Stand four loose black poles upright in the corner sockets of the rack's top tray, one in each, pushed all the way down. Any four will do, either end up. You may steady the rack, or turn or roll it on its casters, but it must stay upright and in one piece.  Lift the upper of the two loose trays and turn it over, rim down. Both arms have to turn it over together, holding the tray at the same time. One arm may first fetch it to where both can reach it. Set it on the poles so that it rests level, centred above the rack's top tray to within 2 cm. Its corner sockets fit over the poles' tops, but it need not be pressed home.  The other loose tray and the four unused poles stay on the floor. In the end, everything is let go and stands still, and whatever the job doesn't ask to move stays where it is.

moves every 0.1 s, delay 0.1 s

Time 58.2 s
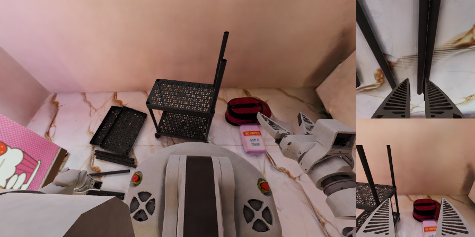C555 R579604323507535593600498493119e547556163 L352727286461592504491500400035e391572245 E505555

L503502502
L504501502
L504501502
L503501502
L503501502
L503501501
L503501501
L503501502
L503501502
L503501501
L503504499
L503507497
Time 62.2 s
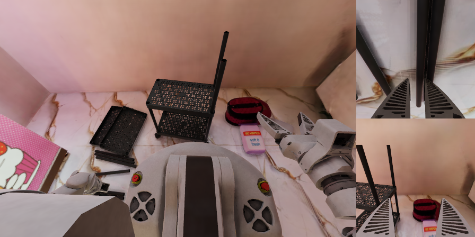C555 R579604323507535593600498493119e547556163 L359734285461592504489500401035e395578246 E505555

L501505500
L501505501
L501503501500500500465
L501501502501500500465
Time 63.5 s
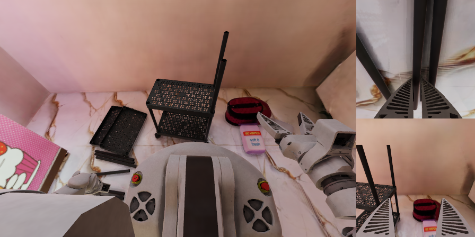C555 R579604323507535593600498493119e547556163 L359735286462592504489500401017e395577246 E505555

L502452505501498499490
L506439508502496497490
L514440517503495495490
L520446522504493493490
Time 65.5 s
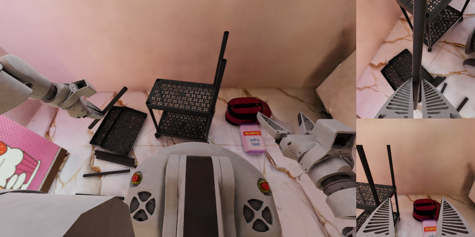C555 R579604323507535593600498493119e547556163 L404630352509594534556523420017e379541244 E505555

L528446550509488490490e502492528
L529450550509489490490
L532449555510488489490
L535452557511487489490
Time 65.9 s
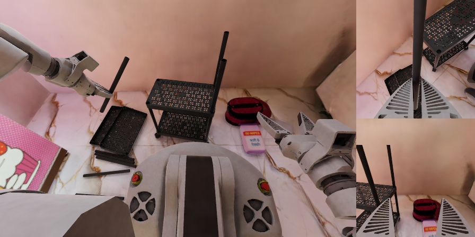C555 R579604323507535593600498493119e547556163 L417614369517588544570520432017e380540256 E505555

L539457561512487488490
L537465561511487488490
L542477561510486488490
L547484563511486487490e523533542
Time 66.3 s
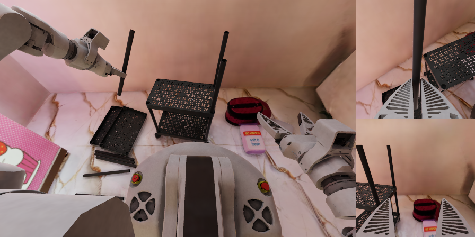C555 R579604323507535593600498493119e547556163 L432604389521579557583516447017e384544269 E505555

L554494563510487487490e531546541
L557502557509489486490
L552504547508491488490
L544507540506492490490
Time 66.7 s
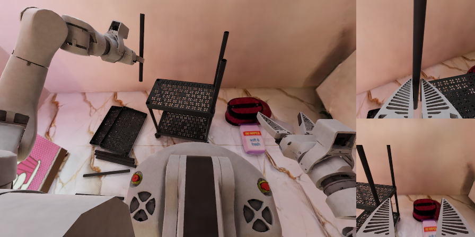C555 R579604323507535593600498493119e547556163 L450604412522567571593508464017e394558283 E505555

L534511530504494492490e519513515
L525514524503495493490e512506509
L510514515502496496490
L503515506
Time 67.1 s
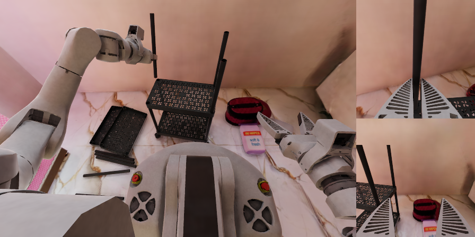C555 R579604323507535593600498493119e547556163 L463609423522561576596500472017e402565289 E505555

L501511501
L501505500
hold
hold
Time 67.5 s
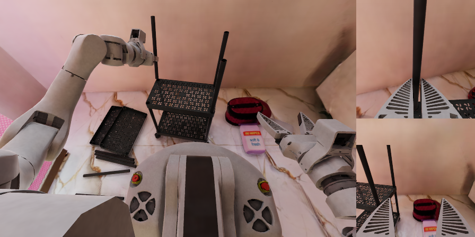C555 R579604323507535593600498493119e547556163 L463612424522561576596499473017e403567289 E505555

L500506500
L499510499500499498490
L499510498
L498508499
L499506501
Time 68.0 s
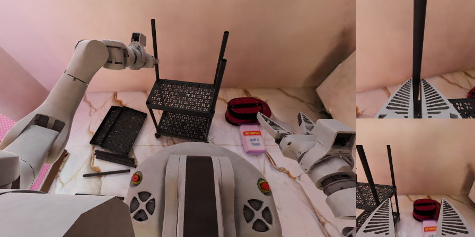C555 R579604323507535593600498493119e547556163 L463615424522560577597498474017e403568288 E505555

L499506501
L500505500
L500504501
L500504501
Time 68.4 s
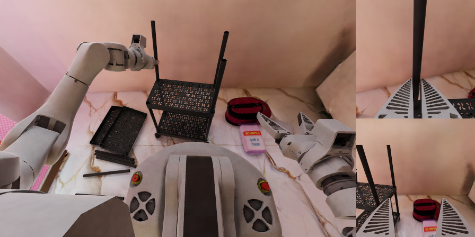C555 R579604323507535593600498493119e547556163 L463617424522560577597498474017e403568288 E505555

L500503502
L501503501501500500490
L501502499502501499490
L500502495505501498490
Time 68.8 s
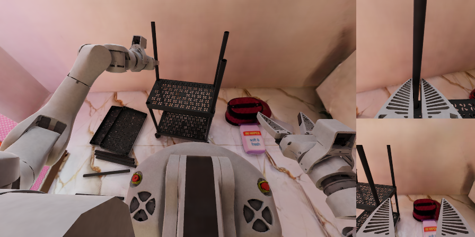C555 R579604323507535593600498493119e547556163 L463618425522559577597498474017e403569287 E505555

L498502493507500498490
L497503491507500498490
L497503491507500498490
L496504491507500498490
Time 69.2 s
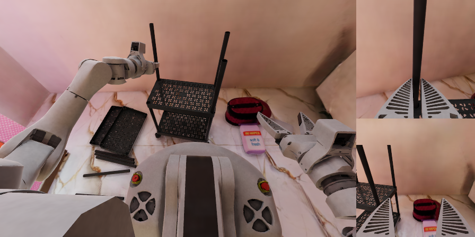C555 R579604323507535593600498493119e547556163 L463618423524551583596498473017e400571280 E505555

L497504490507500498490
L497505491506500498490
L497505492506500498490
L498505495504500499490
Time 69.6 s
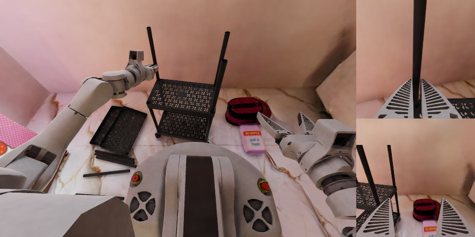C555 R579604323507535593600498493119e547556163 L462619420526542587596498473017e398574272 E505555

L499505497
L499503499
L499502499
L499502499
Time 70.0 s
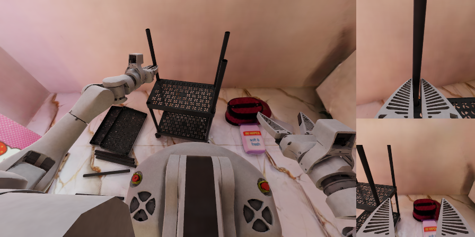C555 R579604323507535593600498493119e547556163 L462620419526539588596498473017e398575270 E505555

L499502499
L499502499
L499502499
L499502499
L499502499
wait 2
L500503500
L500505500
L500505500
L500505499
L500505499
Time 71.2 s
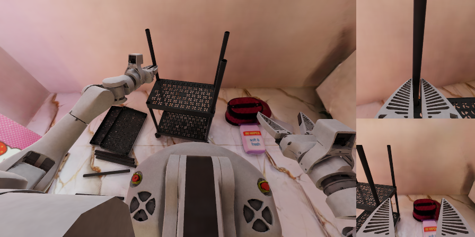C555 R579604323507535593600498493119e547556163 L461620419526539589596498473017e398575269 E505555

L500505499
L501505499
L501505499
L500505499
L500505499
L500505499
L500505499
L501505499
L501505499
L500505499
L500503499
L500501499
L501501499499500500520
L500502499499499500520
L500502499500499500517
L502498500
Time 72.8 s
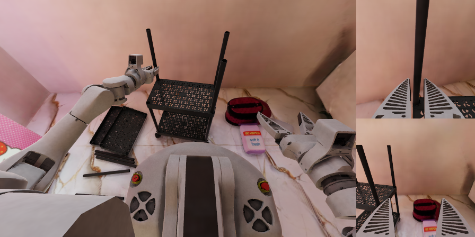C555 R579604323507535593600498493119e547556163 L461621419525540588596498473034e398575269 E505556

L502497501
L502496502
L501497502
L497496488
L493496474
L483499455498503503500
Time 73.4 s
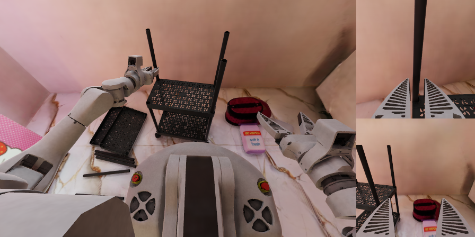C555 R579604323507535593600498493119e547556163 L460620415525539589596498474035e396573266 E505556

L474503441495505506500
L467507436491510512500
L465512435488513516500e471444462
L463515437487514518500e479447465
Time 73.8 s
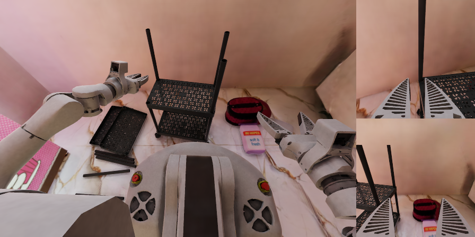C555 R579604323507535593600498493119e547556163 L447617395528547584594507465035e385560250 E505556

L464522434486514517500
L463529435486514517500
L465537435486513516500
L465540439487512516500
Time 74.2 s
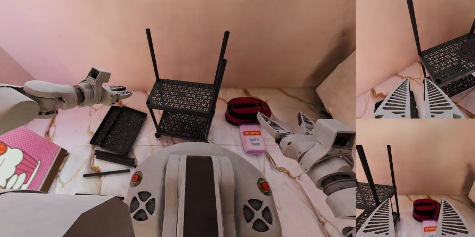C555 R579604323507535593600498493119e547556163 L431621372528567569581522446035e379542237 E505556

L466542441487512515500
L467543444488512514500
L468543447489512514500
L469544449489511514500
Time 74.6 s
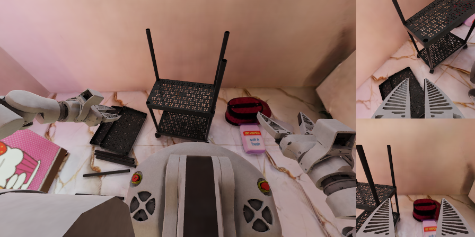C555 R579604323507535593600498493119e547556163 L416637350522582552564529429035e378534231 E505556

L470545451490511514500
L471545454491511514500
L472546453490511513500
L472546453490511513500
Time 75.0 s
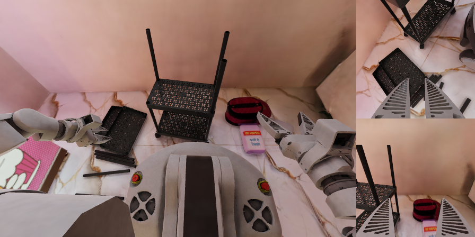C555 R579604323507535593600498493119e547556163 L403655331510592538546529416035e378529231 E505556

L472546455490512513500e500503510
L472546456490512513500e501507513
L471542462492511513500
L471542463492511513500
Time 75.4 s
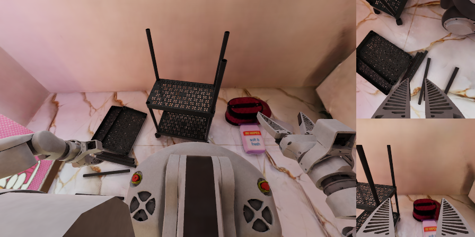C555 R579604323507535593600498493119e547556163 L390675311496597523526523406035e378530236 E505556

L470543461492511514500
L468542463492512515500e506516533
L468540467492512514500e508523534
L468535485495511514500
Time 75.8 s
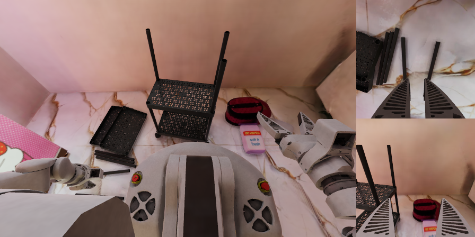C555 R579604323507535593600498493119e547556163 L379696286480598508507509401035e380536247 E505556

L466536491496512515500
L472543497498510512500e508560480
L484548502499507508500e514561480
L498544503500502502500
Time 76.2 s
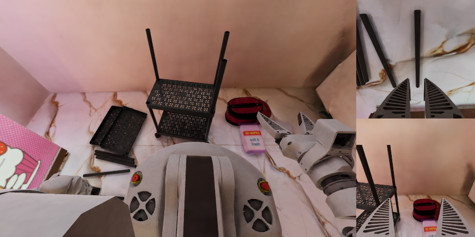C555 R579604323507535593600498493119e547556163 L364711276462593504490500400035e382553247 E505556

L500537506501500500500
L501528507
L503521508
L503511507
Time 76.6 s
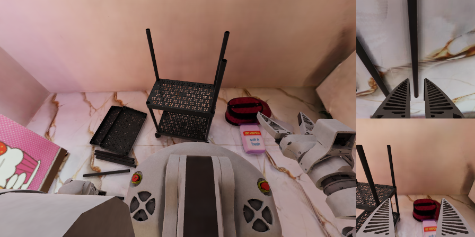C555 R579604323507535593600498493119e547556163 L362724275461592504490499401035e387566244 E505556

L504505506
L504502504
L504501503
L504501503
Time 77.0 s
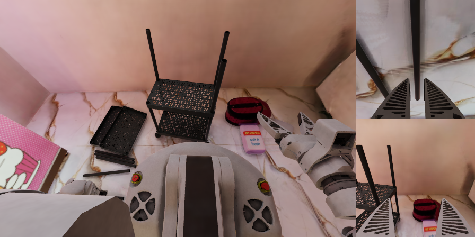C555 R579604323507535593600498493119e547556163 L362726276461592504490500401035e389569245 E505556

L504501503
L503501503
L503501503
L504501503
L504501503
L503501503
L503501503
L504501503
L501509502500499500500
L497517500500497500500
L498518503
L499515505
L500512506
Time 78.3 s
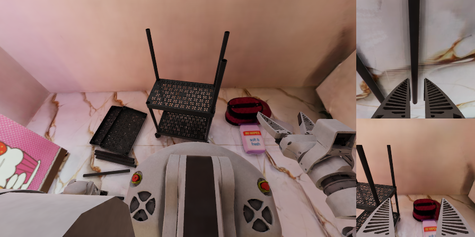C555 R579604323507535593600498493119e547556163 L360731274460592502493499400035e391573246 E505556

L500511505
L502509505
L503507505
L503504505501501499465
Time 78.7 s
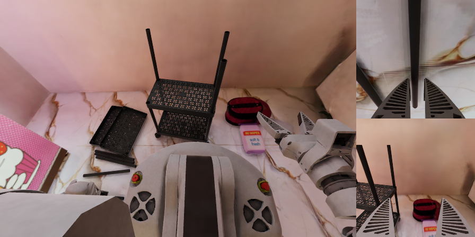C555 R579604323507535593600498493119e547556163 L358735275460592502493499400035e393576247 E505556

L503502504501501499465
L503501503500501499484
L504501503500501499484
L504501503500501499484
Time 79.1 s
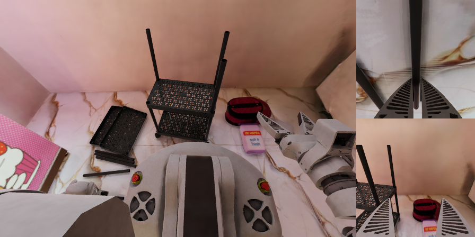C555 R579604323507535593600498493119e547556163 L358735275460592503493500400017e393576247 E505556

L503501503
L503501503
L504501503
L504501502
L503501502
L503501503
L503501503
L504501502
L504501502
L503501502
L503501502
L503501502
L504501502
L504487503
L503472502
L503451507502498498490
L507438511502497497490
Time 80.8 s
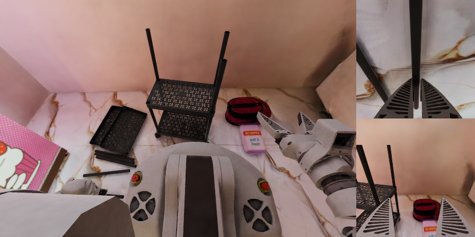C555 R579604323507535593600498493119e547556163 L360727278462592504493501400017e389569246 E505556

L514438520502496495490
L521445527503494492490
L524449533504493491490e490455499
L524451532504493491490e493466487
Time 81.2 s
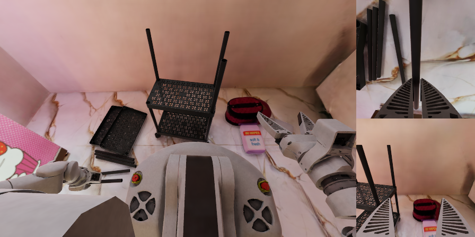C555 R579604323507535593600498493119e547556163 L366702293470595508503509400017e381547248 E505556

L529456518502492490490
L530459516502492490490
L529458523503491489490e497496471
L528455529504491489490e498502473
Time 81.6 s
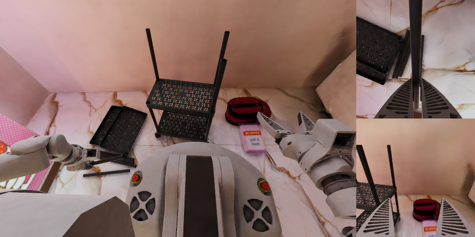C555 R579604323507535593600498493119e547556163 L377681308482598512516515402017e379536242 E505556

L528451540507491490490
L528450542507491490490
L528450542507491490490
L527448545507491490490
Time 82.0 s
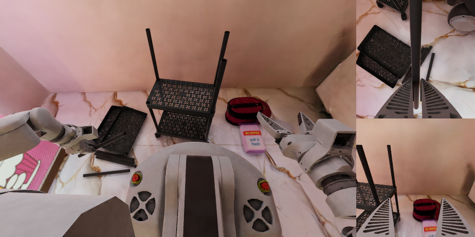C555 R579604323507535593600498493119e547556163 L387661323494598519531520407017e378536236 E505556

L527448546507491490490
L527446547507491490490
L527445548507491490490
L526444549508491490490
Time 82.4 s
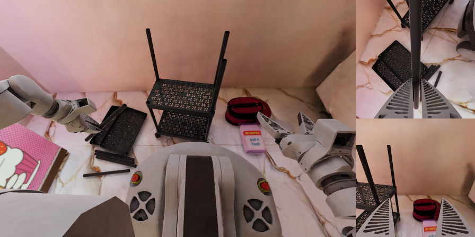C555 R579604323507535593600498493119e547556163 L398641340505596527546521414017e378536239 E505556

L526443549508491491490
L527443549508491490490
L529444549509490490490
L530445550510488489490
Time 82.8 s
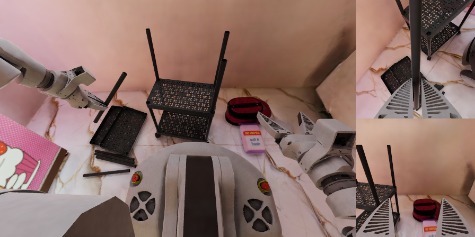C555 R579604323507535593600498493119e547556163 L410621357515592536560520423017e379534248 E505556

L536447549511487487490e503516522
L541447549513486486490e505532524
L554460541515484483490
L562476531516483481490
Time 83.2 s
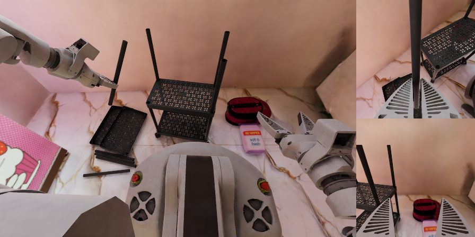C555 R579604323507535593600498493119e547556163 L425605374523583551577517438017e380541256 E505556

L563499516513483481490e517566493
L566509509513482480490e527580485
L559517504511483481490e527572479
L552523500509486483490e524555475
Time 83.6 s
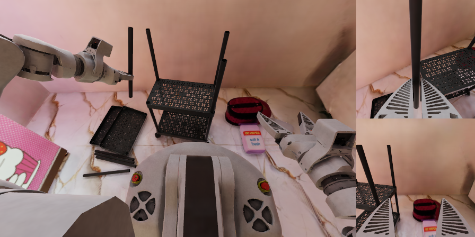C555 R579604323507535593600498493119e547556163 L443604381526568568589510456017e384558255 E505556

L529523497504493490490e510523480
L509520497501498497490
L501510500
L501503500
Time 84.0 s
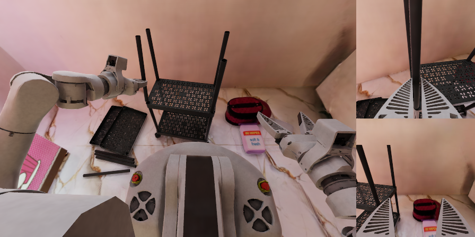C555 R579604323507535593600498493119e547556163 L454613380527561574593502464017e389570248 E505556

hold
hold
L500503500
L499508500499500500490
L500510499
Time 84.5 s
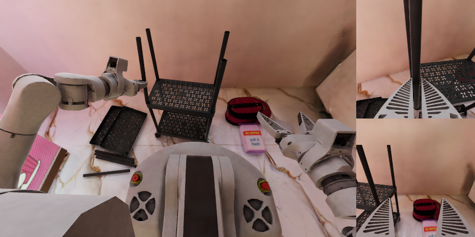C555 R579604323507535593600498493119e547556163 L454614380527561574593502464017e389569248 E505556

L499506500e494489500
L500504501e493488500
L499506500
L500505501
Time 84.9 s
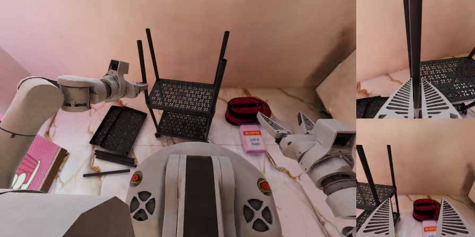C555 R579604323507535593600498493119e547556163 L454616380527562574593501464017e387567248 E505556

L500505500
L501505500
L501503502
L501502502502500499490
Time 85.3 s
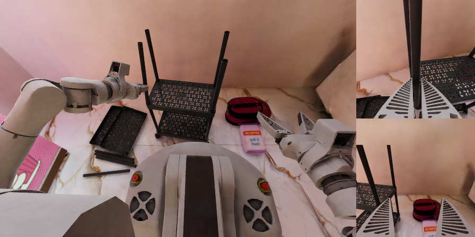C555 R579604323507535593600498493119e547556163 L454618380527562574593501464017e387567247 E505556

L500502500
L499503495504500498490
L498502492506500497490
L499504489507500497490
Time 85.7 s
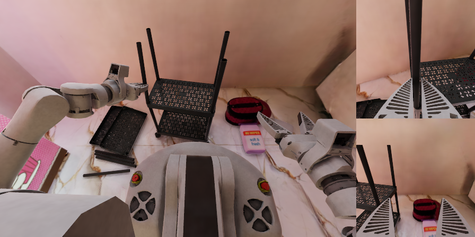C555 R579604323507535593600498493119e547556163 L453618381528557577593502465017e387567243 E505556

L500504489507500497490
L499504490506500496490
L499504490506500496490
L498505492506500497490
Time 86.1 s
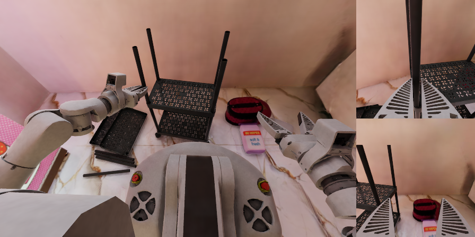C555 R579604323507535593600498493119e547556163 L453619377530548582593502464017e388567232 E505556

L497505492506500497490
L498507494503499498490
L499508495
L499507497
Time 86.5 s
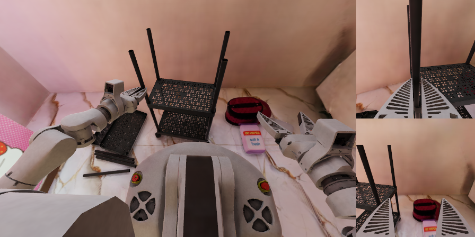C555 R579604323507535593600498493119e547556163 L452619376532540586594502465017e389567226 E505556

L499507498
L499507498
L499506498
L499506498
L499507498
L499507498
L499506498
L499506498
L499507498
L499507498
L499506498
L499506498
L499504498
L499501498
L499501498499500500520
L499502498500500500520
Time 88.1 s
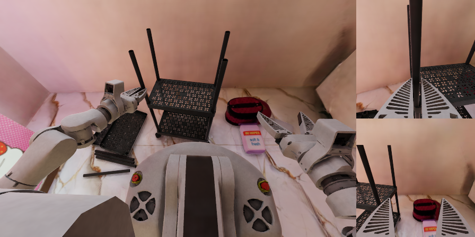C555 R579604323507535593600498493119e547556163 L452619375531540586594502465018e389567226 E505556

L499502499500500500517
hold
hold
hold
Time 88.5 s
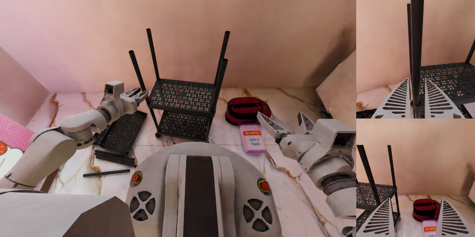C555 R579604323507535593600498493119e547556163 L452620375531541586594502465035e389567224 E505556

hold
L495499487
L490499474
L482512462497504504500
L474524456494508509500
L471536467490511515500
